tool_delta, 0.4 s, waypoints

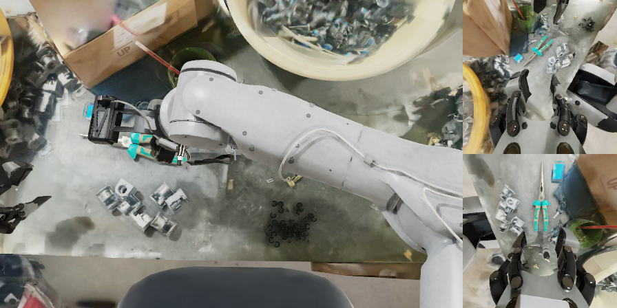R -116 1017 213, -34 94 4, 13 0 99, 61. L -303 983 123, 70 57 43, 53 -1 -85, 39. Camera 1144, 0 98 17, 100 0 0

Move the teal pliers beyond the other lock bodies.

done
